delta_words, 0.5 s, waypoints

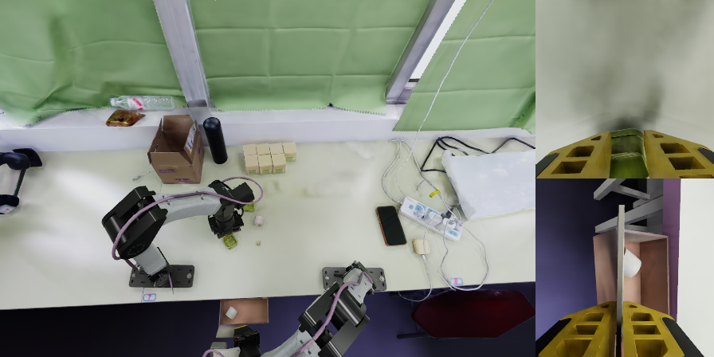R -73 946 -17, -37 76 53, -3 -58 81, 4. L -124 940 287, 0 99 -11, 93 4 38, 23. Camera 967, 1 88 47, 100 -1 0

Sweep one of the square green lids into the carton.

R left 1 down 1 tipaway 0 close 4 L right 54 up 1 near 91 tipaway 2 ccw 7 tipright 1 close 1
